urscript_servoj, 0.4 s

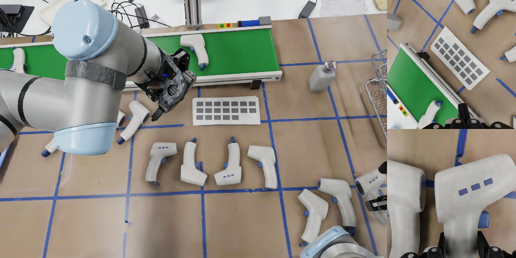R joints 34 -106 153 -139 -89 -65, 252 -504 43, 0 0 -100, 15 -99 0, 40. L joints -105 -92 -104 -50 77 121, 519 32 316, 33 -32 -89, -58 68 -46, 1. Camera 178 -13 815, 40 4 -91, -3 -100 -5
servoj([0.5980, -1.8504, 2.6753, -2.4191, -1.5514, -1.1291]) # right
rq_move(139) # right
servoj([-1.8354, -1.5987, -1.8115, -0.8739, 1.3495, 2.1120]) # left
rq_move(253) # left

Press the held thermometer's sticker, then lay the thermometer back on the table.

servoj([0.5992, -1.7516, 2.7070, -2.5473, -1.5577, -1.1277]) # right
rq_move(92) # right
servoj([-1.8388, -1.5980, -1.8116, -0.8714, 1.3564, 2.1153]) # left
rq_move(254) # left
